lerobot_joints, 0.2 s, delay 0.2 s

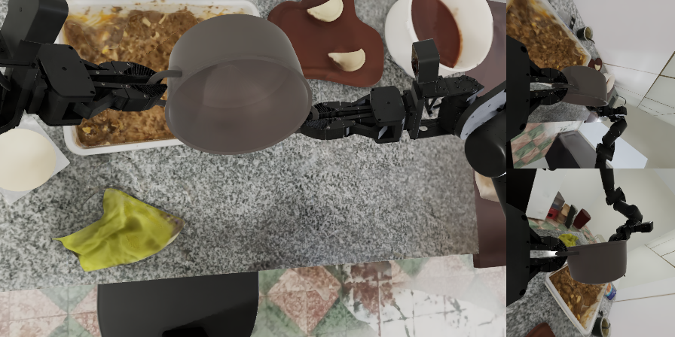R joints -46 -51 40 -99 -56 53 56, 442 -94 237, -5 89 -46, 85 -21 -48, 10. L joints -47 65 -38 -105 67 47 -46, 472 166 289, 18 -85 -49, -86 -38 35, 10. Camera 302 204 852, 9 -31 -95, -3 -95 31
{"right_j1.pos": -45.6, "right_j2.pos": -51.0, "right_j3.pos": 39.5, "right_j4.pos": -99.4, "right_j5.pos": -56.3, "right_j6.pos": 53.0, "right_j7.pos": 56.2, "right_grip.pos": 10, "left_j1.pos": -47.3, "left_j2.pos": 65.3, "left_j3.pos": -38.2, "left_j4.pos": -104.8, "left_j5.pos": 67.3, "left_j6.pos": 47.5, "left_j7.pos": -45.8, "left_grip.pos": 9}

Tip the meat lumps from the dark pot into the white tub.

{"right_j1.pos": -40.2, "right_j2.pos": -56.6, "right_j3.pos": 32.9, "right_j4.pos": -104.0, "right_j5.pos": -67.7, "right_j6.pos": 70.1, "right_j7.pos": 57.4, "right_grip.pos": 0, "left_j1.pos": -50.0, "left_j2.pos": 61.6, "left_j3.pos": -36.4, "left_j4.pos": -105.9, "left_j5.pos": 84.6, "left_j6.pos": 68.9, "left_j7.pos": -35.8, "left_grip.pos": 0}
